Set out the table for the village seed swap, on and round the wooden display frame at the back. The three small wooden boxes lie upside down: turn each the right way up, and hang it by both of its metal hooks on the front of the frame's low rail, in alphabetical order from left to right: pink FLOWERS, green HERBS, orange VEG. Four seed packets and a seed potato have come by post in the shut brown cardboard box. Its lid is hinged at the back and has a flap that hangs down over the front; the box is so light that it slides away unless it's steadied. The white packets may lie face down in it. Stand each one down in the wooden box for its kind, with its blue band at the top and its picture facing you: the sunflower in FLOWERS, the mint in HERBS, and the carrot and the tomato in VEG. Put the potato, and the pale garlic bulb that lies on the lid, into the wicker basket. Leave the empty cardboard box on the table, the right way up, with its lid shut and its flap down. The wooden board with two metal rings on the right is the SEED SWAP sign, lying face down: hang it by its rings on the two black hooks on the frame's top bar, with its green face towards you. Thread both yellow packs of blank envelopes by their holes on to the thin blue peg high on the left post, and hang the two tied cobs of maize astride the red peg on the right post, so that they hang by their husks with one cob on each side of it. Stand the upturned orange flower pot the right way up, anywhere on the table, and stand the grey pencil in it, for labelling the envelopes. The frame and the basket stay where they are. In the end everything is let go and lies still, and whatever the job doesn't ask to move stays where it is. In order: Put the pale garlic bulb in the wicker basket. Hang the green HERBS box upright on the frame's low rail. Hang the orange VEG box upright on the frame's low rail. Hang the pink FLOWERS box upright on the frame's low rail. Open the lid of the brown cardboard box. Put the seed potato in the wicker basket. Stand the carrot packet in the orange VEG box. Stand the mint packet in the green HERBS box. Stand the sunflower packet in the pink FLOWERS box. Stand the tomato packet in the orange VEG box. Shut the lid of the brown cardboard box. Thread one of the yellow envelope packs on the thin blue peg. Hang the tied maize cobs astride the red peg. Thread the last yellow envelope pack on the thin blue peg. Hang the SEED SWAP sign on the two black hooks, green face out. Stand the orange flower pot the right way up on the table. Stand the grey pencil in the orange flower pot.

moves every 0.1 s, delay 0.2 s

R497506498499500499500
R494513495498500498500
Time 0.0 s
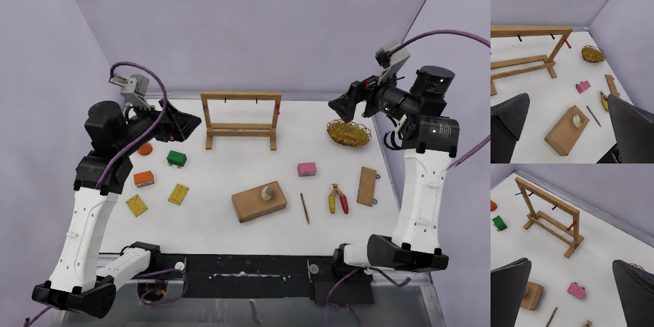C560 R560628379445526580583502556091 L460637366559515580574451454091

R489525490495501497500
R484529485495501495500
R481529481496501494500
R488518486499502495500
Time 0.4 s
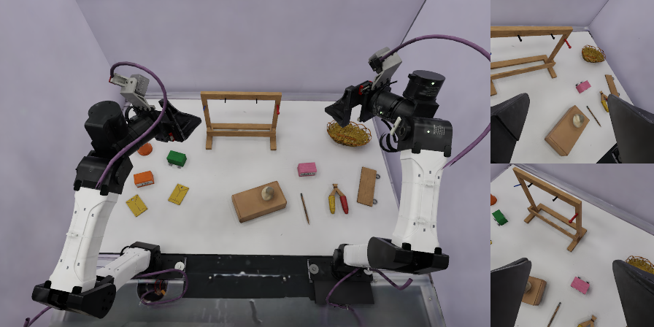C560 R558635378446532578583505556091 L460637366559515580574451454091

R489520488499503495500
R489523490499503495500
R484530488497503494500
R488520491499503495500
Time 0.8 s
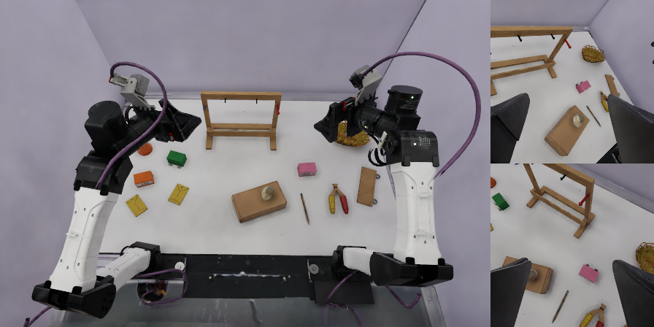C560 R553645372447540575583505556091 L460637366559515580574451454091

R489518493500504496500
R489521493499504496500
R485528490498504495500
R488520493499503496500
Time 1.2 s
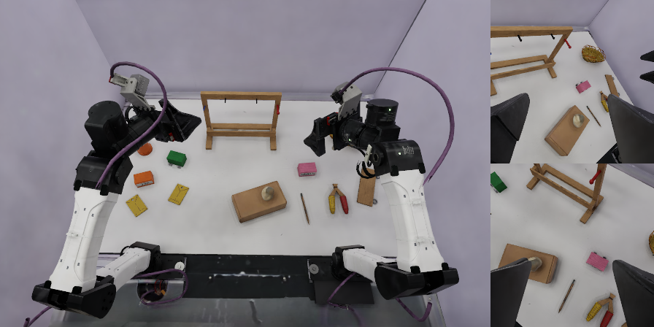C560 R548656368450548572583504555091 L460637366559515580574451454091

R489520494500504497500
R489520494500505497500
R484527490498504496500
R487519493499504497500
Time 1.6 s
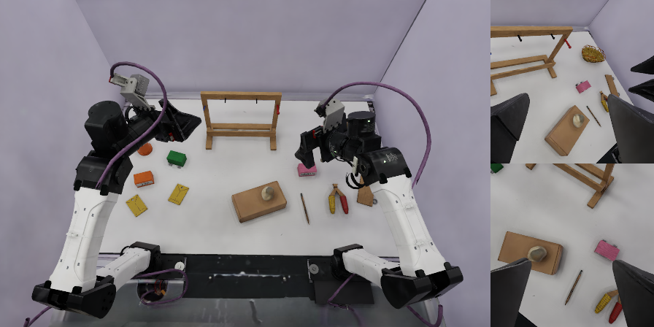C560 R543667363453556568584504555091 L460637366559515580574451454091

R488519495499505497500
R488521496499506497500
R484527492498505497500
R487521495500504498500
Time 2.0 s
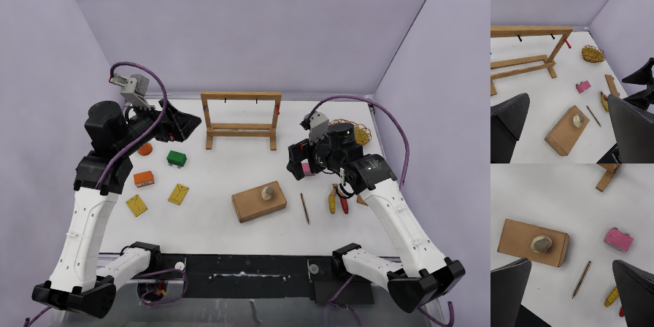C560 R538677358457564564584503554091 L460637366559515580574451454091

R487521496500505498495
R486522496500505498495
R482527493498505498500
R485523496498505498500
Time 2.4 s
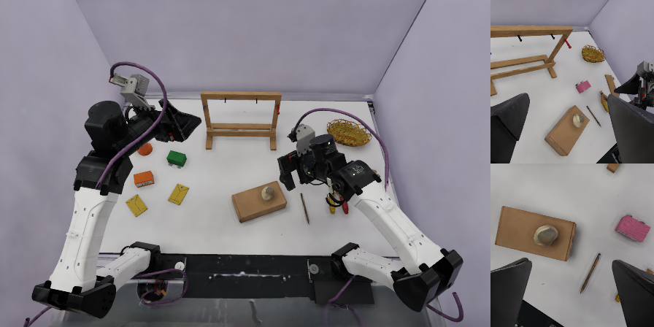C560 R534687354461570560585502553088 L460637366559515580574451454091

R485525497498505498500
R484527497498505498500
R482529494497505497500
R484526496498505498500
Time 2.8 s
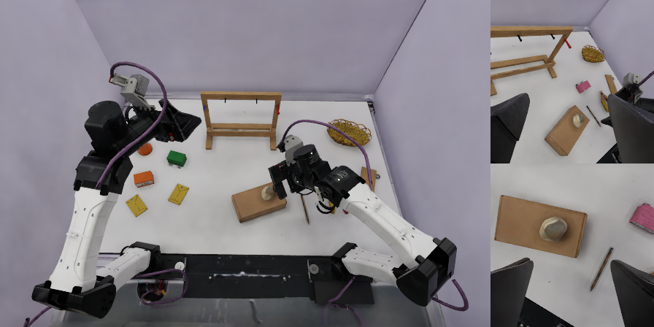C560 R529697350465575557585501552086 L460637366559515580574451454091

R486520499499505499500
R489515500500505500500
R489512501500504500500
R490510501
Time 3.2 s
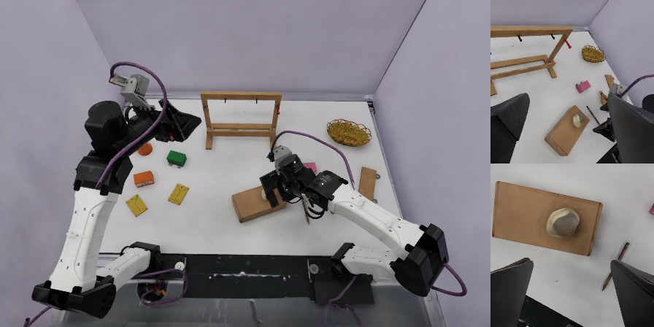C560 R525706346469579552586500551086 L460637366559515580574451454091

R492509501501502500500
R493508501501502500500
R493506502
R495504503
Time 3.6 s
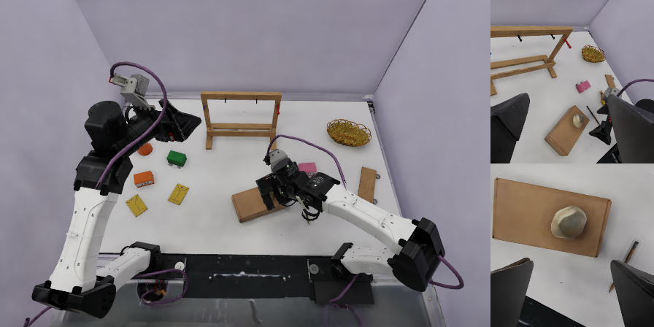C560 R523710345471581551587501549086 L460637366559515580574451454091

R495505502501502499500
R495505502
R495505502
R496502503
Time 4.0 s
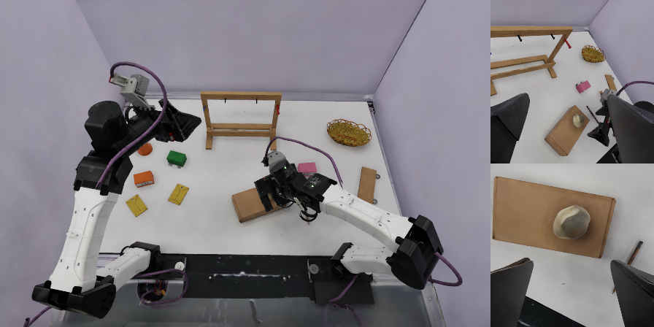C560 R522712344471582550587501549086 L460637366559515580574451454091

R497499504503502500500
R497499504
R497499503
R498499503
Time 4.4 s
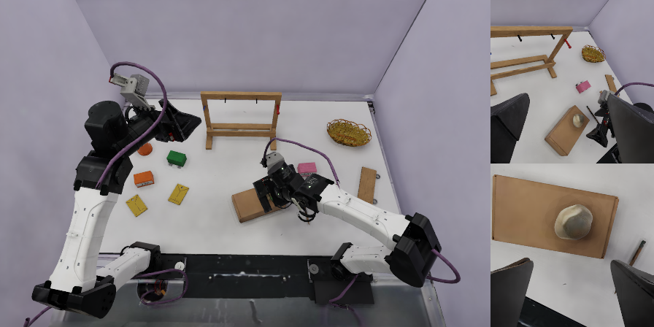C560 R522713344472582550588500548086 L460637366559515580574451454091

R499499503
R500500502
hold
hold
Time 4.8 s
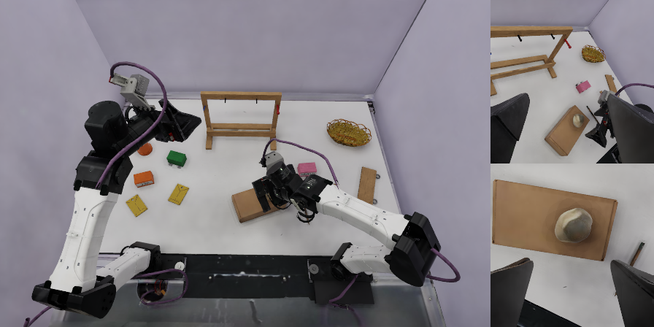C560 R521712345473581552588499547086 L460637366559515580574451454091

hold
hold
R498507503
R496513508
R493519513
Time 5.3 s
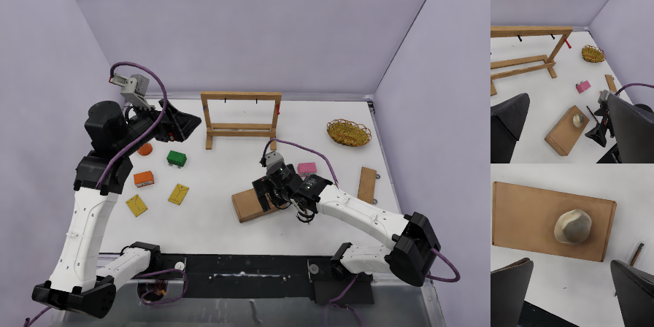C560 R521712345473581552588499547086 L460637366559515580574451454091

R492519515
R492516516
R493511516
R495508515501499503500
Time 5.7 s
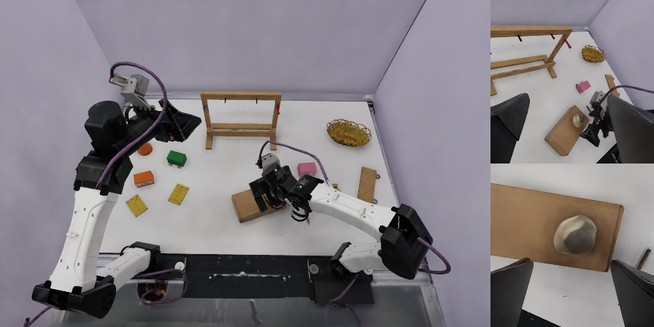C560 R519719347475582551588498547086 L460637366559515580574451454091

R495506512
R496504509
R496504507
R496505506
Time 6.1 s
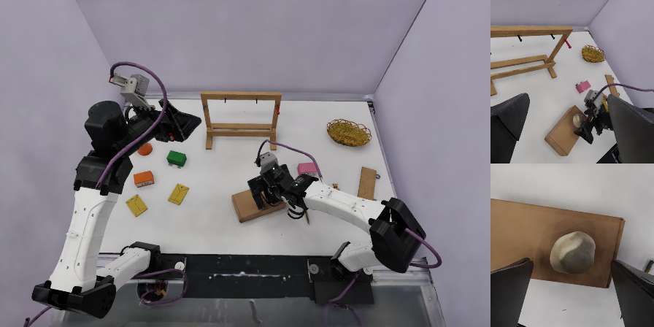C560 R518722351475581552589498546086 L460637366559515580574451454091

R497507507
R498507506
R498504505
R499501503
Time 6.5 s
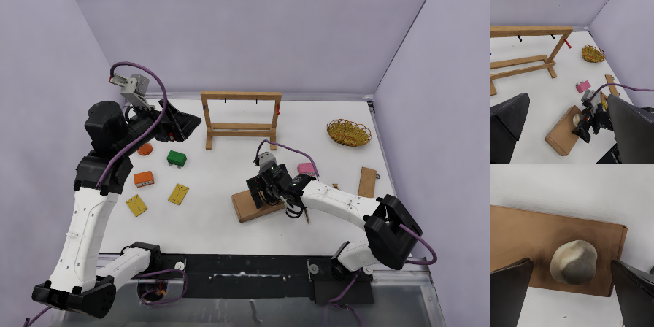C560 R517724352474581553589498546086 L460637366559515580574451454091

R499499502
R500499502
hold
hold
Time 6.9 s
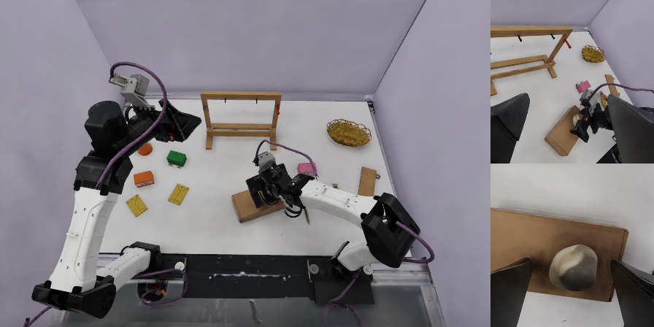C560 R517725353474581553589499546086 L460637366559515580574451454091

hold
hold
hold
hold
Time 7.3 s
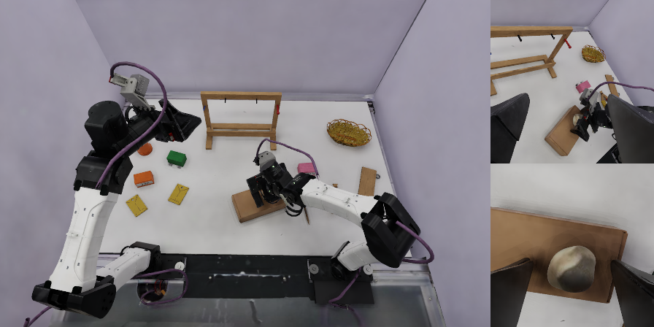C560 R517725353473581551588500548086 L460637366559515580574451454091

hold
hold
R500499500501501500460 L498507502499500502500
R500499500500501500460 L495513503498500503500
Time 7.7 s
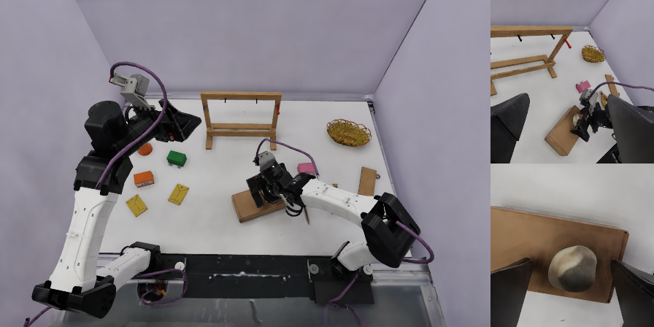C560 R517725353472581551588500548086 L460637366559515580574451454091

R500494500500501500460 L490527507496500507500
R501490499500501500481 L486538509494500510500
R501485498500501500482 L484545511493501512500
R501485498500501500482 L490535507495502509500
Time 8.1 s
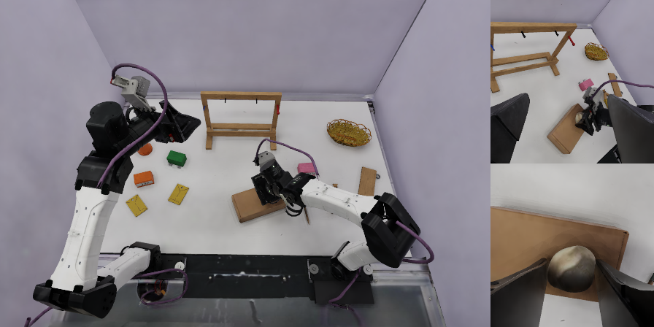C560 R517725353472581551588500548049 L458641367557518580576452456091

R507480504501502500490 L490536507495502510500
R512476511501504501490 L489536507495503510500
R517472517502505501490 L485541509495502512500
R513473515502504502490 L487536508495502510500
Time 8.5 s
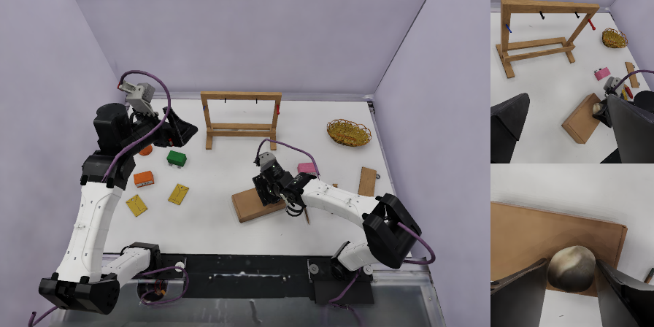C560 R519725352474583550588499547049 L454652370555529579580456460091

R516479518502503501490 L488537507495503510500
R521484522501504501490 L487536507495503511500
R528487530502505501490 L485542509494502512500
R521487526502504501490 L488536507495502510500
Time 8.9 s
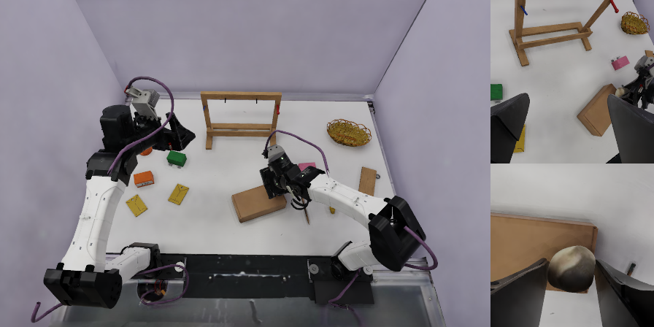C560 R525721357477582552591499541049 L450663372551538577584461463091

R519488526502503502490 L486538508495502510500
R517488528502503502490 L483537509495501511500
R523489534502504502490 L480542511495500513500
R518491529502503501490 L484535510495500511500
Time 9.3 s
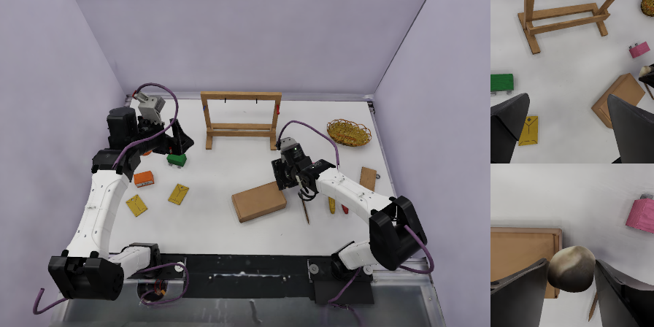C560 R534721364482582554594499534049 L447674374549548573587466464091

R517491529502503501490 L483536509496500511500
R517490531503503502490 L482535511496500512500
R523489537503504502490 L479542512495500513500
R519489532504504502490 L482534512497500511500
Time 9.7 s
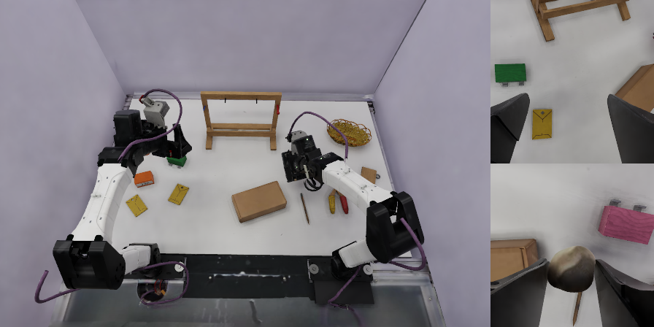C560 R543721371486583554596499528049 L443686376544557569590472466091

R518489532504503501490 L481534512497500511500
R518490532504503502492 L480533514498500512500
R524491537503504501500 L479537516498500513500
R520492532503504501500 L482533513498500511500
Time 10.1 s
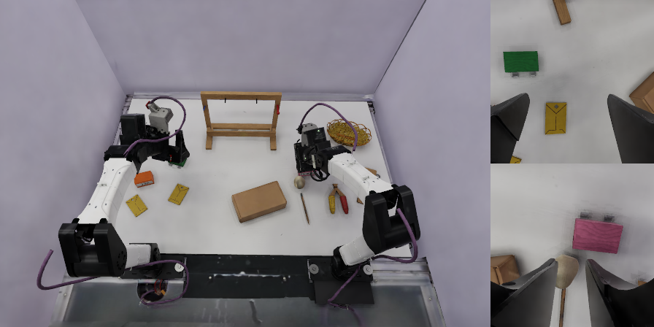C560 R552721379490583555598499521030 L439698378539566564592478468091

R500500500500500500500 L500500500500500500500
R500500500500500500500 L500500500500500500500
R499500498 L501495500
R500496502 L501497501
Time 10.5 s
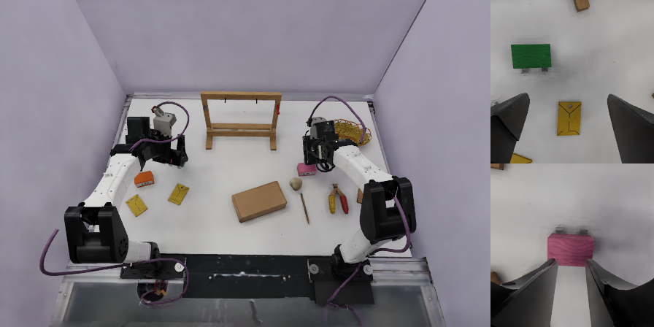C560 R559722385493583556599498515030 L436707380534572560593483469091

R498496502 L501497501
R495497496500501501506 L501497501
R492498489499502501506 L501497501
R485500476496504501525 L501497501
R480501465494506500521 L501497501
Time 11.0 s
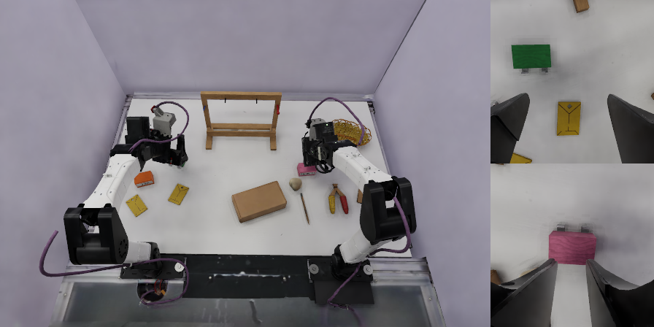C560 R558722385493583555599498515033 L436706380534572561593483469091

R477500459493507500515 L501497501
R484499466495507500500 L501497501
R490500470495509499518 L501497501
R494501473495509499518 L501497501
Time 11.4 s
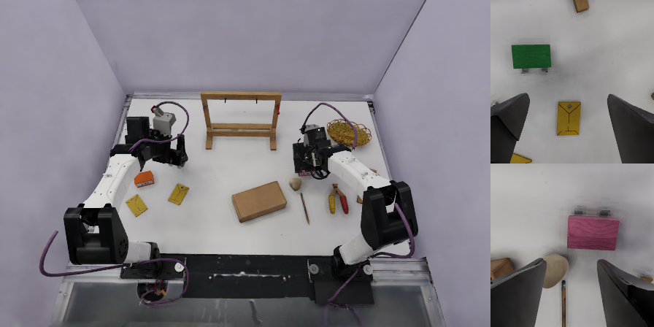C560 R552723377493585552599500514056 L436706380534572561593483469091

R493501474495508498513 L501497501
R494501475495506498500 L501497501
R496500478496506498500 L501497501
R497500480496505498500 L501497501
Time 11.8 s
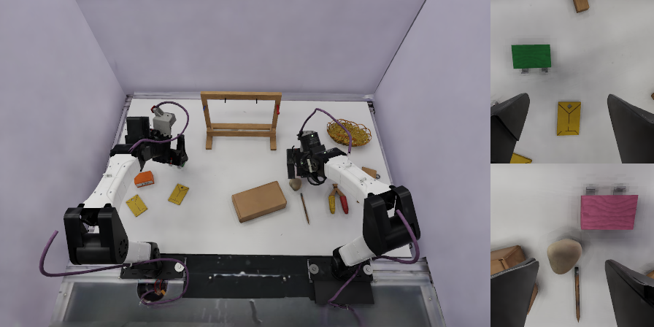C560 R549724371495587549600501508074 L436706380534572561593483469091

R498500482497505498500 L501497501
R499499485498504498500 L500498501
R499499486498504498500 L500498500
R499498485498503498500
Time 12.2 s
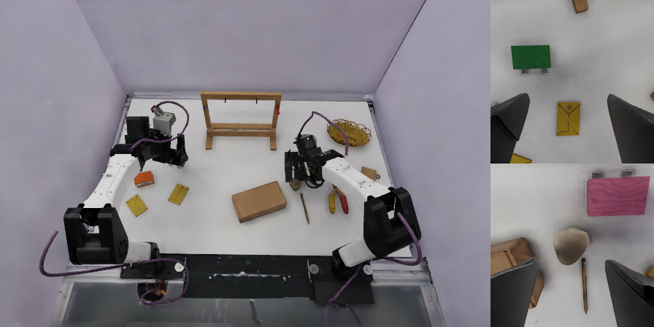C560 R547725367496589546600501505074 L436706380534572561593483468091

R498498485498503498500
R500498487498502498500
R501498489498502498500
R503499491499502498500
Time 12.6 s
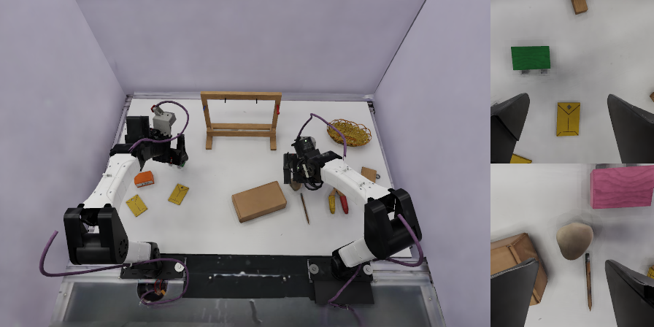C560 R546725365497589546600502504074 L436706380534571561593482468091

R503499492499502498500
R502498492499502498500
R502497493
R502497494
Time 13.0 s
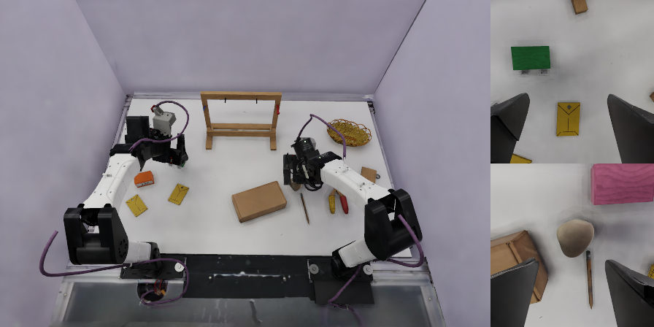C560 R546725365497589545600502503074 L436706380534571561593482468091

R501498496
R501500498
hold
hold
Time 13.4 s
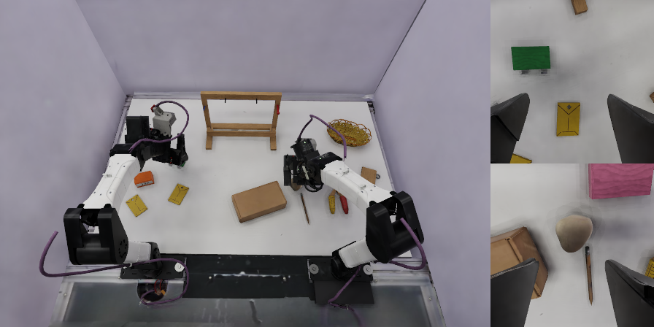C560 R546724363499589545600500501074 L436706380534571561593483468091

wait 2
R500505503500501500500
R500509506
R500519511500504500500
R500526515499506500500
R501528516499507500500
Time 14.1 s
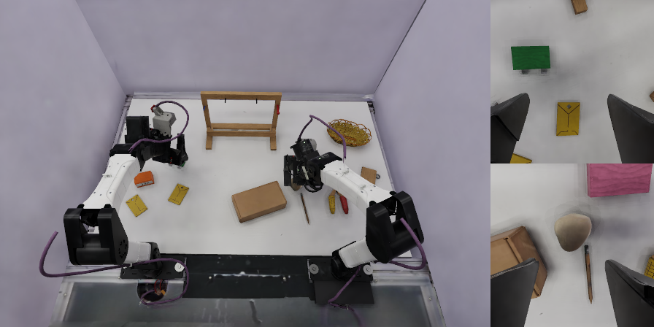C560 R546724363500590544600500501074 L436706380534571561593483468091

R501525516500507500500
R501519516502507500500
R502516515503506501500
R503515513502506501500
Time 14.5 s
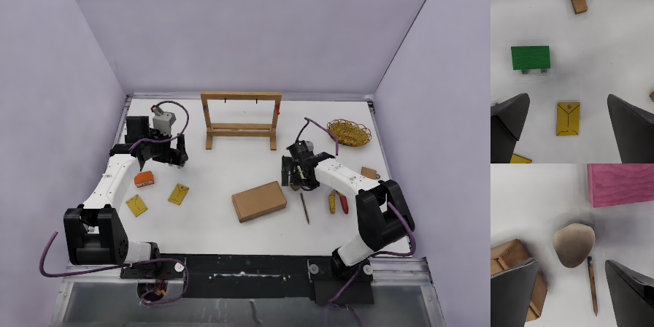C560 R546732365503591542600499497074 L436706380534571561593483468091

R503514512502505501500
R504513512501505500500
R504513511501505500500
R505513511501505500500
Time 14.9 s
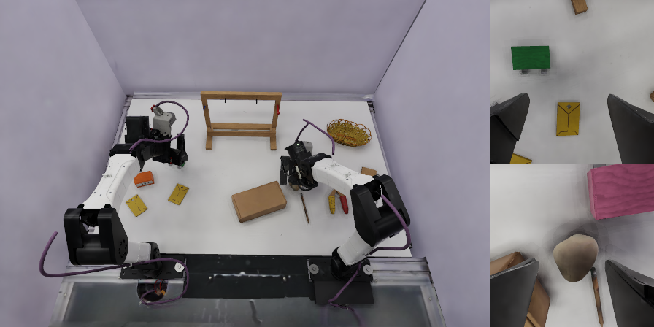C560 R545735367504590543600499493074 L436706380534571561593483468091

R505510510501504500500
R505508509501503500500
R505506507
R504505507
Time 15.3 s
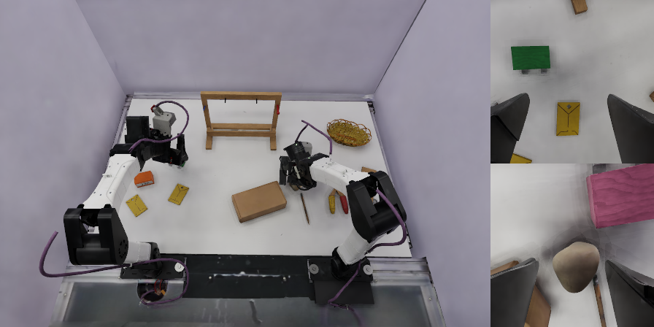C560 R545737369505590543600499491074 L436706380534571561593482468091

R505505506
R505505506
R504504505
R502502503
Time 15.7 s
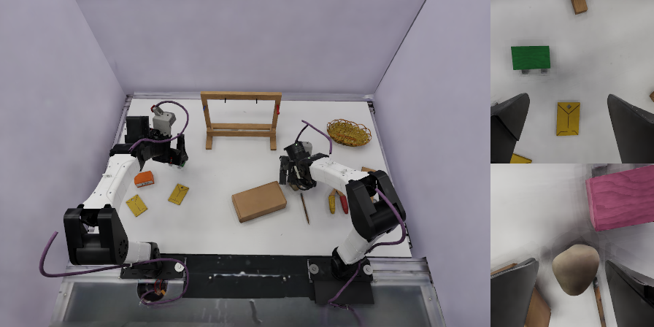C560 R546738369505590543600499490074 L436706380534571561593482468091

hold
hold
hold
hold
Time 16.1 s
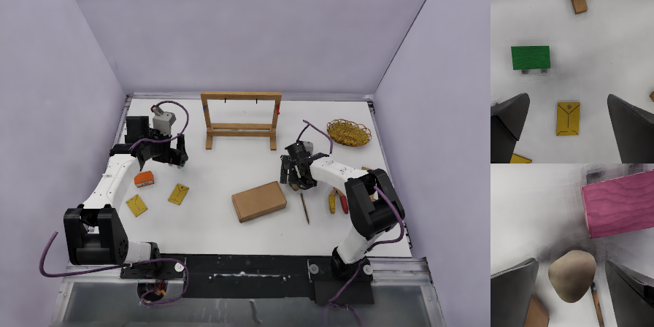C560 R546738370506590543599499489074 L436706380534571561593482468091

hold
R500500500500500500460 L498506502499500502500
R500500500500500500460 L495511504499500503500
R500495499500500500467 L489524508497500507500
R500489498500500500481 L483536513496500511500
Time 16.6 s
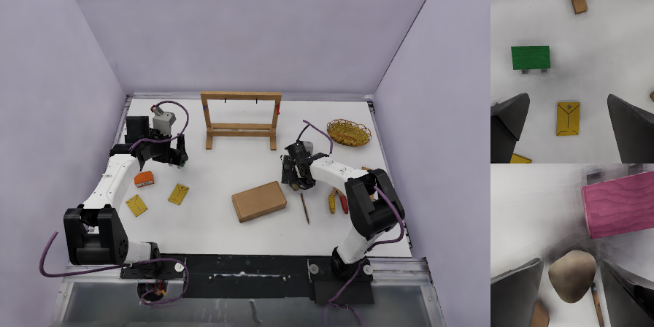C560 R546738370506590543599499489057 L436706380534571561593483468091

R500486498500500500481 L481541514495500512500
R503473501500500500481 L478544516496500514500
R506459504 L476544516497500515500
R505456507 L479537514498500513500
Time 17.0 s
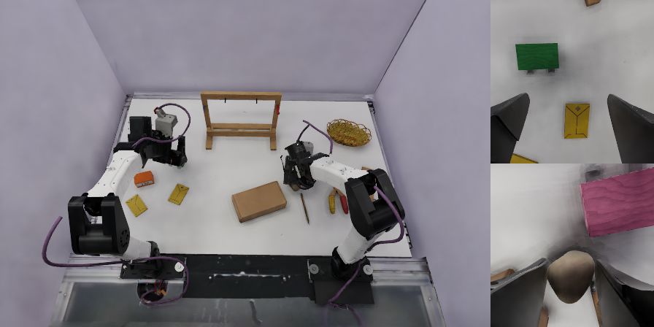C560 R547739370507590542599498489050 L433713382530576557594486469091

R512458518503500502490 L483530510498500511500
R519468523502499501490 L487521506499500509500
R525474528 L489517505500500507500
R526478532501497501490 L492515504499500506500
